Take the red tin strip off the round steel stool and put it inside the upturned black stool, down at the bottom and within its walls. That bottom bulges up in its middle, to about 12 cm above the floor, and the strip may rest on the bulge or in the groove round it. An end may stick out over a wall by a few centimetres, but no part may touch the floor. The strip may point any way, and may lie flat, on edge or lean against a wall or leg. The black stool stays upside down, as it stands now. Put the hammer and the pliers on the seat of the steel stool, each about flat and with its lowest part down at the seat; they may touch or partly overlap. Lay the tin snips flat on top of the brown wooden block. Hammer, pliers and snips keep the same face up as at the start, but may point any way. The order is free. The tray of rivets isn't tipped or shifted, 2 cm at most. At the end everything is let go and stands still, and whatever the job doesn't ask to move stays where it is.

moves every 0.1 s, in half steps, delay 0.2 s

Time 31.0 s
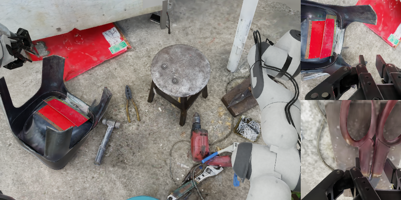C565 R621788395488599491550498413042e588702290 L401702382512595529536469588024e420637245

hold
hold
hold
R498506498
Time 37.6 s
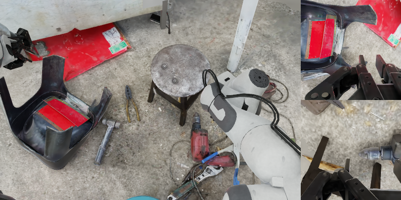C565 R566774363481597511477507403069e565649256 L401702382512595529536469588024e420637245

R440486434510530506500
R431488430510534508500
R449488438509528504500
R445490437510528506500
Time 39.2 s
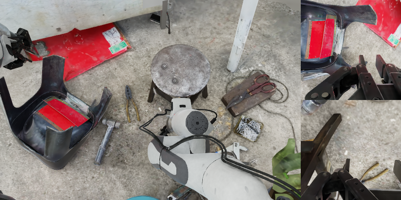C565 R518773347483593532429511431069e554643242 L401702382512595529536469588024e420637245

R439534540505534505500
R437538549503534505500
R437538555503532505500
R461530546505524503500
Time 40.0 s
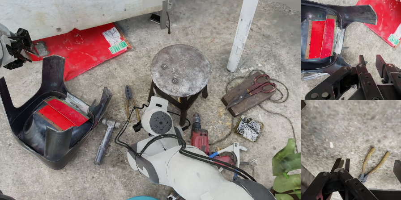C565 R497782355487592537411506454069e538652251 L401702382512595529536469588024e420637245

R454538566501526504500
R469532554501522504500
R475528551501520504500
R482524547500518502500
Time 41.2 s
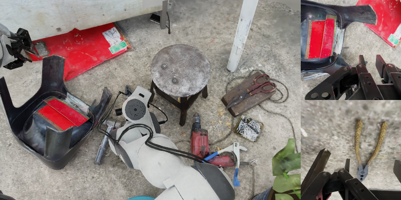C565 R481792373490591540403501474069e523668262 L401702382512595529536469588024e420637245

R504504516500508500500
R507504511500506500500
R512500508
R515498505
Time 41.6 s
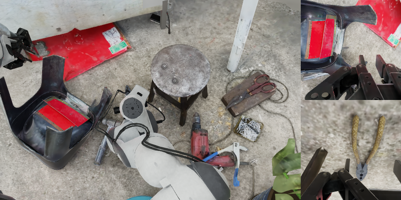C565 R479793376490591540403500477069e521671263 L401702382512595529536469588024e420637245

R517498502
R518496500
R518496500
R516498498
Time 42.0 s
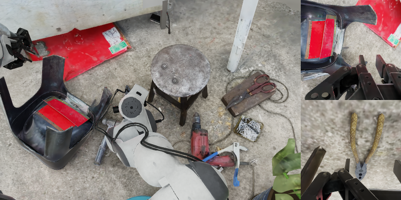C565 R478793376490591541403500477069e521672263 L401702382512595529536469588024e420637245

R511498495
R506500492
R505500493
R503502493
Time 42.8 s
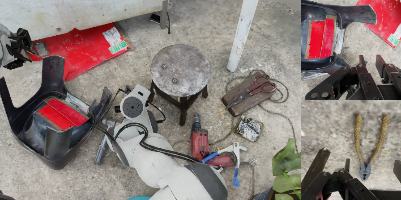C565 R480793376492591540402500479069e520672263 L401702382512595529536469588024e420637245

R500496500
R500496500
R500496500
R500496500
R500496498
R500496498
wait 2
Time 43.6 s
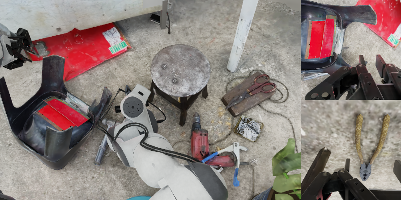C565 R480793376492591541402501479069e520671263 L401702382512595529536469588024e420637245

hold
hold
hold
hold
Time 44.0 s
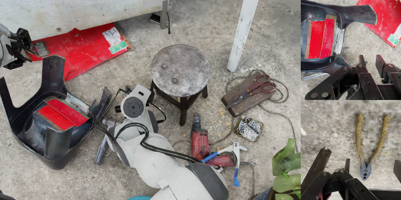C565 R481793376492591541402500479069e520671262 L401702382512595529536469588024e420637245

R497510505
R496520509
R494534518
R495546524
R495554532502498502500
R494548536
R492544537
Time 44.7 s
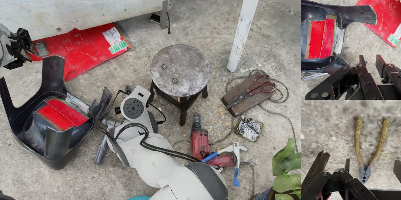C565 R480795376491591540402500478069e520672263 L401702382512595529536469588024e420637245

R490538537
R490534535
R489532533
R489532533
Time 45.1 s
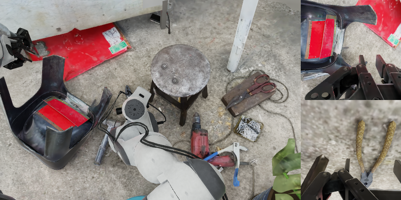C565 R480800377491591540403500478069e520676266 L401702382512595529536469588024e420637245

R491534533
R491530531
R492526528
R493522524
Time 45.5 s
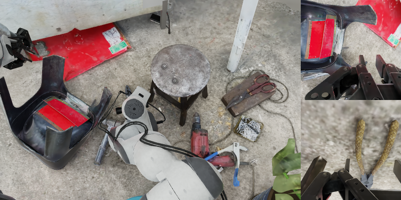C565 R480802379491591541403500478069e520678267 L401702382512595529536469588024e420637245

R493518522
R493516522
R494514520
R497510515
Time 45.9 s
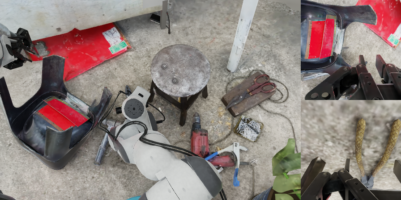C565 R480804380491591541403500478069e519680268 L401702382512595529536469588024e420637245

R497506507
hold
hold
R499496496
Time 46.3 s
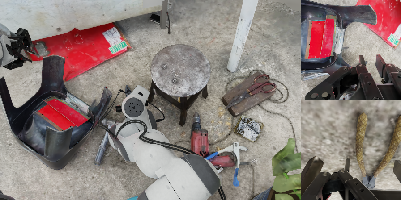C565 R479806382490591541403500478069e519682270 L401702382512595529536469588024e420637245

R501496496
R503498495
R503498495
R503498495
R503498495
R503498495
R503498495
R503498495
R503498495
R503498495
R503498495
R501498496
R502496498
R502496498
hold
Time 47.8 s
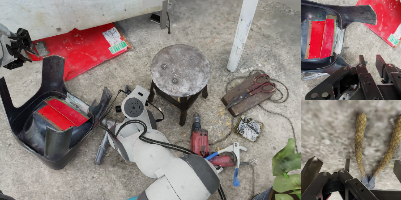C565 R479806382490591541403500478069e519682270 L401702382512595529536469588024e420637245

hold
hold
hold
hold
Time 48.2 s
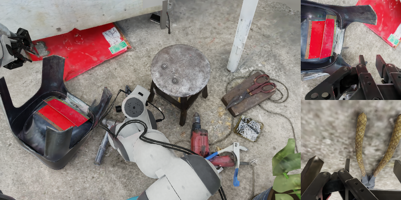C565 R479805382490591541402500478069e519682270 L401702382512595529536469588024e420637245

R498500500500500498460
R498500500500500498460
R498500500500500498460
R500500500500500498460
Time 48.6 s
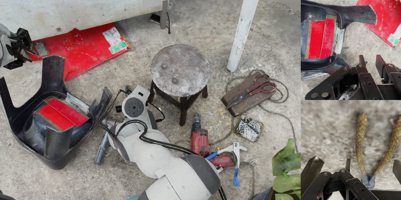C565 R479805382490591541403500478063e519682270 L401702382512595529536469588024e420637245

R500500502500500498460
R500500502500500500460
R500500502500500500460
hold
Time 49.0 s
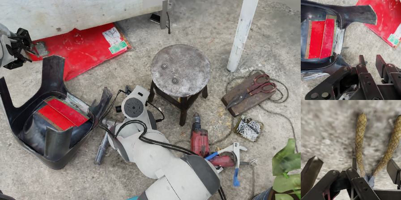C565 R479805382490591541403500478051e519681269 L401702382512595529536469588024e420637245

R504482491502500500490
R506464482506500499490
R516432451512500499490
R521400423521500501490
R520364417520498506490
R518344416514496507490
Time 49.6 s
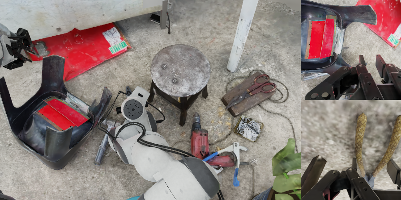C565 R480802379492590543403503477051e518678266 L401702382512595529536469588024e420637245

R514374437508496508490
R515364456502494510490
R513358468500492510490
R517342478498494509490
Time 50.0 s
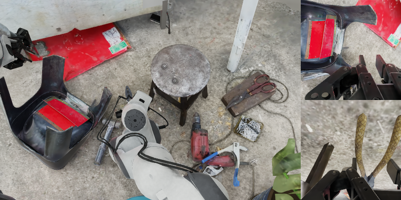C565 R482785370490587548403503475051e521664255 L401702382512595529536469588024e420637245

R517326484497494507490
R522318487499498506490
R524318490499500506490
R541328499500508508490
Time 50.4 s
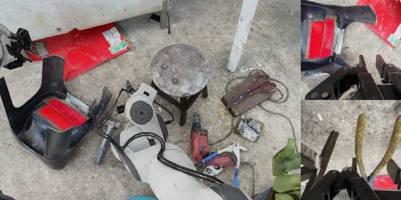C565 R485765368487588546403499474051e531653247 L401702382512595529536469588024e420637245

R553338506499514506490
R577356523501522504490
R593370538502528502490
R595398548504530501490
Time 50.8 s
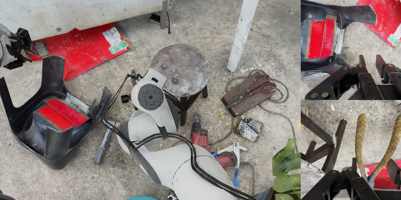C565 R492742367487589544403497477051e544644239 L401702382512595529536469588024e420637245

R588422552506528499490
R580440554505526497490
R556454547507520496490
R557456551507520496490
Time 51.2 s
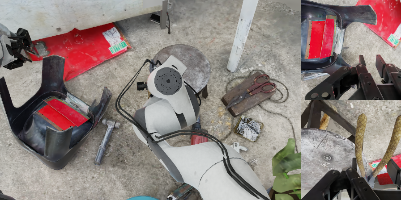C565 R508731371493590543400497491051e552641236 L401702382512595529536469588024e420637245

R561456554507522496490
R575456561507524494490
R562458558507520494490
R565464561507520494490
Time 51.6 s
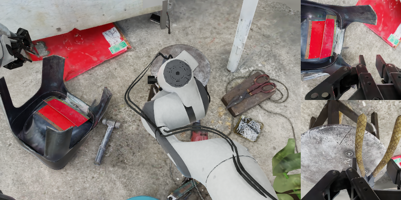C565 R518729374498591542400498501051e553641237 L401702382512595529536469588024e420637245

R564470563506520492490
R566474565506522492490
R560476564506520492490
R547484561506516492490
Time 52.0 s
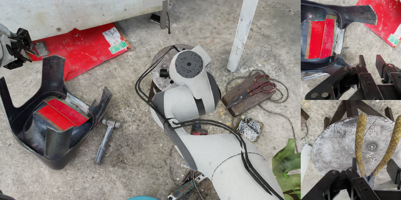C565 R529727377504591541400500510051e554642238 L401702382512595529536469588024e420637245

R533490556507514494490
R522496550507512496490
R515496548507510496490
R511492547508508498490
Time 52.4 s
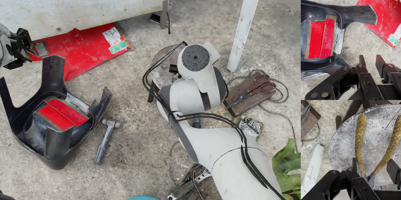C565 R538728381509591539401503517051e552643241 L401702382512595529536469588024e420637245

R508488545510508498490
R508486545510506498490
R508486545510506498490
R508486545510506500490
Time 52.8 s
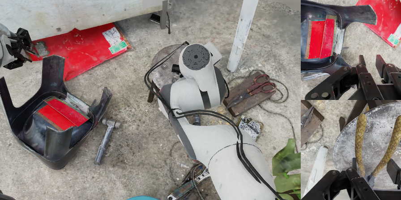C565 R540731382511592538402504519051e551644242 L401702382512595529536469588024e420637245

R504484544510506500490
R500480543510504500490
R498478544510504500490
R495476542510502500490
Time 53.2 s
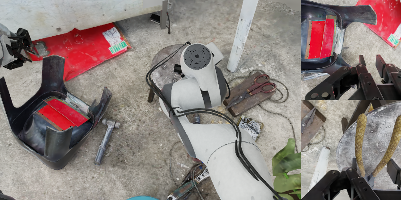C565 R542732382512592537402504521051e550644243 L401702382512595529536469588024e420637245

R495476540510502500490
R495476540510502500490
R493480534510502500490
R494488526508502500490
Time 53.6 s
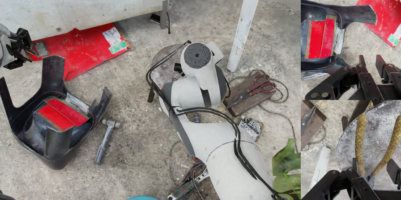C565 R543731384512592538402504522051e550644244 L401702382512595529536469588024e420637245

R495496515
R497500505
hold
hold
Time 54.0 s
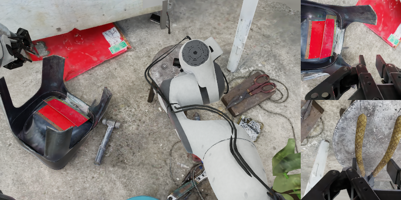C565 R542729388513590542403504523051e549645245 L401702382512595529536469588024e420637245

R501498496
R501498496
R501500496
R501500496
R499500496
R499500496
R499500496
R499500496
R499500496
R499500496
R499500496
R501500496
R501500496
R501500496
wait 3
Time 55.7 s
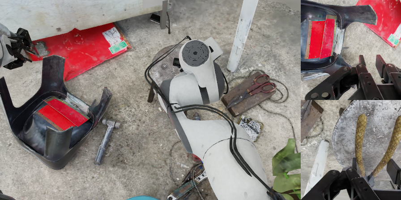C565 R542729388513590542403503523051e549645246 L401702382512595529536469588024e420637245

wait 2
R500506500
R502512500
R502520500
R502524500
R502526502
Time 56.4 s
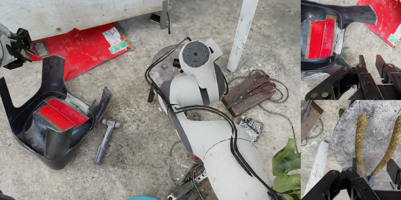C565 R542730387512590542403503523051e549645245 L401702382512595529536469588024e420637245

R503522503
R503520505
R504520507
R504522507
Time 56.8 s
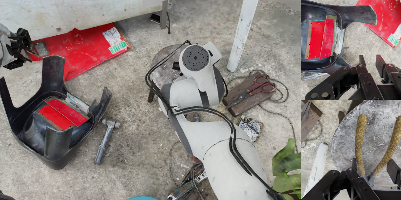C565 R541733386512590542403503522051e549645245 L401702382512595529536469588024e420637245

R504522509
R504518509
R505514511
R505510513
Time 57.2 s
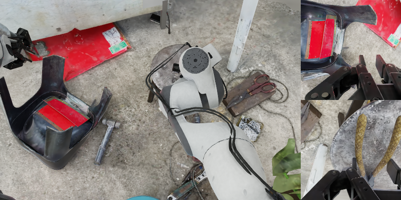C565 R541735386512590542402502522051e549645245 L401702382512595529536469588024e420637245

R505508513
R505508513
R505508513
R503506512
R500504510
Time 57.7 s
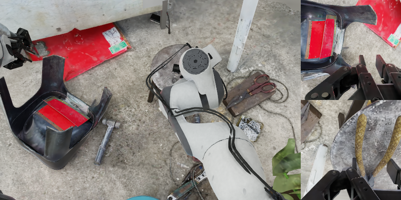C565 R542736386512590542402503522051e548645246 L401702382512595529536469588024e420637245

R498500509
R498496509
R499496506
R500496502
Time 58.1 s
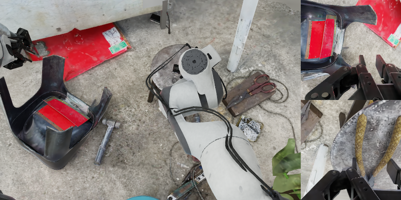C565 R542737387513590542403504522051e548646247 L401702382512595529536469588024e420637245

hold
hold
R499500496
R499500496
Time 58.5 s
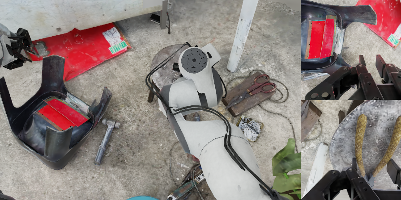C565 R542737388513590542403503523051e547646247 L401702382512595529536469588024e420637245

R499500496
R499500496
R499500496
R499500496
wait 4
R500498498498498500518
R500500498498498500518
R500500498500498500518
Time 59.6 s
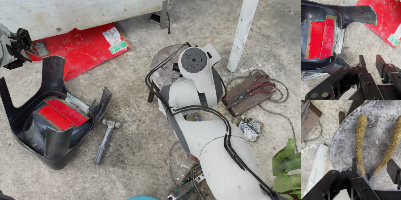C565 R542737387513590542403503523051e547646247 L401702382512595529536469588024e420637245

R502502498500498500513
R503508493498498498505
R505510493
R503510493
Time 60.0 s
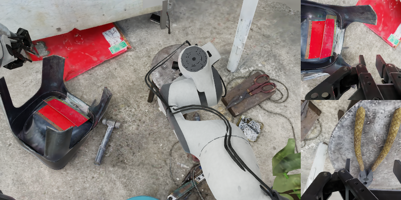C565 R542735388513590542403503523069e547646247 L401702382512595529536469588024e420637245

R503508495
R501508496
R501506496
R502504498
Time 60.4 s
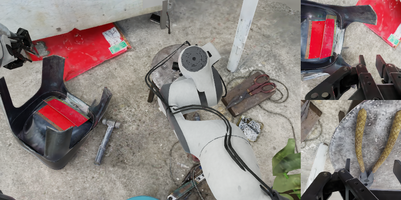C565 R542736388513590542403504522069e547646247 L401702382512595529536469588024e420637245

hold
hold
hold
R500492498
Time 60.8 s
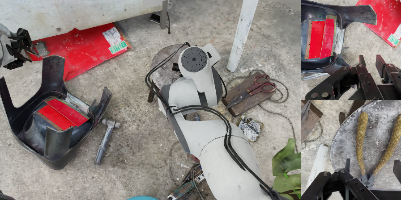C565 R542737387513590541403504522069e548646247 L401702382512595529536469588024e420637245

R497484497
R491466486500500502500
R484448473
R470446449499500504500
R457450428498502509500
R451462419498504511500
R447480410497504513500
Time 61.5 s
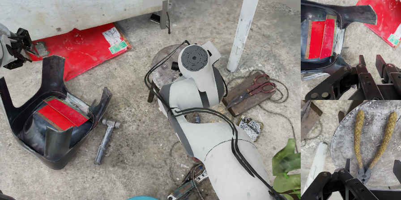C565 R540731385512590542402503521069e550644244 L401702382512595529536469588024e420637245

R446496406497504513500
R443506402497504513500
R458506425498504511500
R457514430500504510500
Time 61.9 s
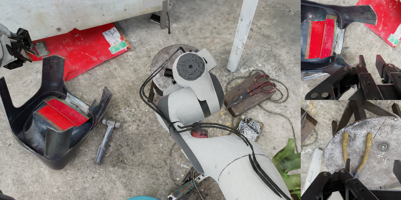C565 R532727374507591541402498520069e557641236 L401702382512595529536469588024e420637245

R454522433501506512500
R443530429503506512500
R455524447503506512500
R452532451505506511500
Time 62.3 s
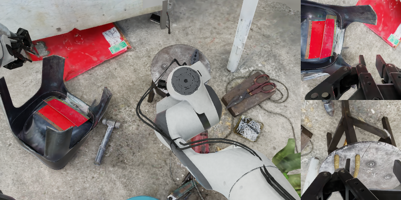C565 R525730364503592540402494521069e563639231 L401702382512595529536469588024e420637245

R450538454505506511500
R444548451507508511500
R454538461504506509500
R453542464504506509500
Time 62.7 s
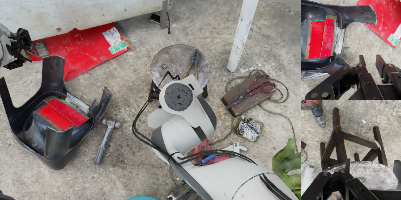C565 R518735357499591541403490522069e565638228 L401702382512595529536469588024e420637245

R451546466505506511500
R443556464505508511500
R454546471504506509500
R453552474502506508500
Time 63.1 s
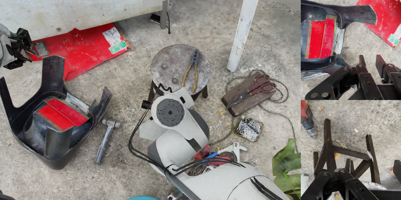C565 R510741351496591542404485522069e564638228 L401702382512595529536469588024e420637245

R450556479502506508500
R441566476502506510500
R453554484502506508500
R451560484499504506500
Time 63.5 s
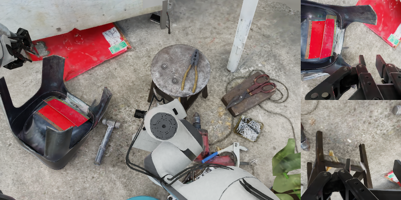C565 R503748345492590542404481523069e562638228 L401702382512595529536469588024e420637245

R447562485497504507500
R438568481498504509500
R450556487497504507500
R447560485495504507500
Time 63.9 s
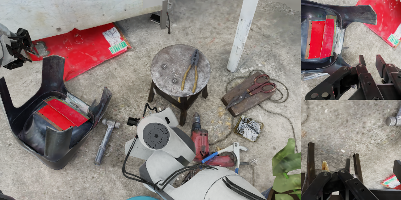C565 R496755341489590542405479522069e557639231 L401702382512595529536469588024e420637245

R443560484492504508500
R434566480490504510500
R448554487494502508500
R446554490493502506500
